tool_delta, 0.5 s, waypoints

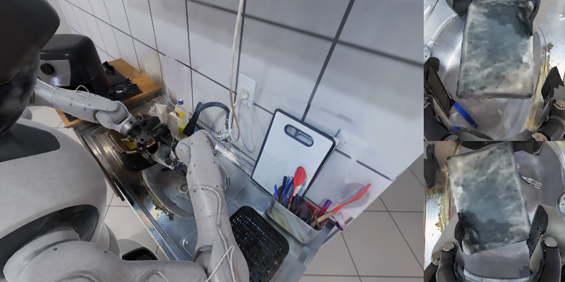R -150 627 522, -45 74 50, 68 -8 73, 76. L -202 640 550, 78 50 -38, -44 1 -90, 105. Camera 809, 0 72 69, 100 -1 0

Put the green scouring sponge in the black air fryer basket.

R500500500500500500494 L499501500499499500466
